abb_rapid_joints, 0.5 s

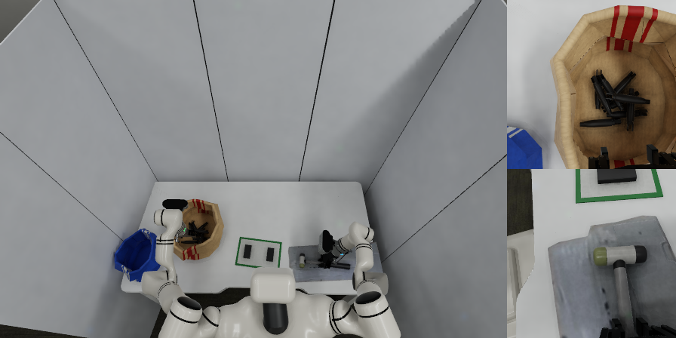R joints 32 112 -68 -42 -147 -83 84, 290 -241 21, -7 36 -93, 98 -16 -14, 23. L joints -33 -98 71 79 150 104 -180, 380 359 172, 16 2 -99, -3 -100 -2, 47. Camera -104 41 1459, 54 1 -84, -2 -100 -3
T_ROB_R: MoveAbsJ [31.7,112.4,-67.6,-41.7,-146.8,-82.9,84.4], vmax, fine, tool0;
T_ROB_R: g_MoveTo 23.0;
T_ROB_L: MoveAbsJ [-33.4,-98.2,70.6,78.9,150.1,104.2,-180.1], vmax, fine, tool0;
T_ROB_L: g_MoveTo 47.5;

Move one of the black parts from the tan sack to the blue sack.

T_ROB_R: MoveAbsJ [32.7,112.4,-67.6,-39.7,-146.9,-82.2,84.3], vmax, fine, tool0;
T_ROB_R: g_MoveTo 0.0;
T_ROB_L: MoveAbsJ [-33.5,-109.8,68.0,80.2,167.7,98.4,-213.0], vmax, fine, tool0;
T_ROB_L: g_MoveTo 34.9;
